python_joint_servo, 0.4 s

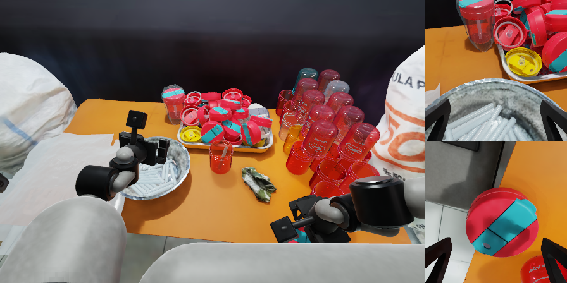R joints -65 67 -107 -135 -9 48 -37, 253 -168 58, -1 -1 -100, 97 25 -1, 89. L joints 28 33 18 -143 26 43 -11, 508 242 125, 88 -22 -43, -25 -97 -1, 89. Torso joints 153. Base. Camera 64 61 580, 70 0 -72, 1 -100 0
right.servo_j([-1.142, 1.169, -1.876, -2.360, -0.149, 0.838, -0.647])
right.gripper.move(0.089)
left.servo_j([0.487, 0.574, 0.308, -2.503, 0.461, 0.759, -0.187])
left.gripper.move(0.089)
torso.move(0.153)
base.move(0.000, 0.000, 0.000)

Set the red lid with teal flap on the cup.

right.servo_j([-1.123, 1.150, -1.860, -2.333, -0.149, 0.838, -0.640])
right.gripper.move(0.090)
